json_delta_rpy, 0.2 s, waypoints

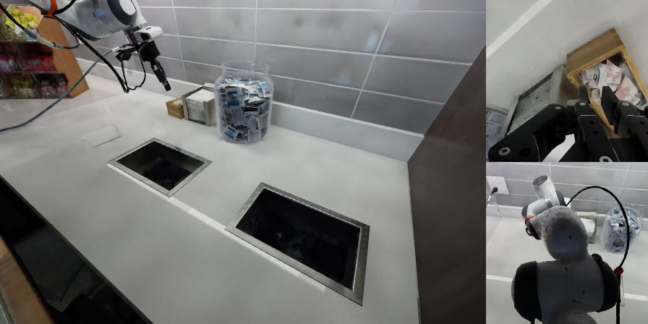R 758 162 141, 21 -21 -96, 60 80 -4, 21. Camera 227 -578 403, 66 43 -61, 56 -83 2

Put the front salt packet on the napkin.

{"arm": {"position": {"x": 48.5, "y": -20.9, "z": -41.8}, "rotation": {"roll": -2.4, "pitch": 0.7, "yaw": 1.9}}}
